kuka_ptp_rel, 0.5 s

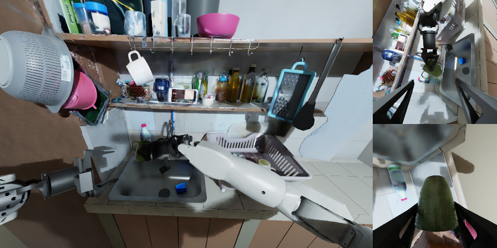R joints -62 -20 66 94 96 35 10, 618 241 377, 35 85 -39, -84 47 28, 71. L joints 31 110 -48 -132 24 -14 -2, 470 303 421, 72 -64 -27, -47 -17 -87, 89. Torso joints -380. Base. Camera 145 59 742, 90 0 -44, 1 -100 1

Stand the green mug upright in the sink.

R: PTP_REL {A1 -1.52, A2 4.42, A3 5.23, A4 -6.68, A5 0.51, A6 0.63, A7 5.89}
R: GRIP(29.7)
L: GRIP(89.5)
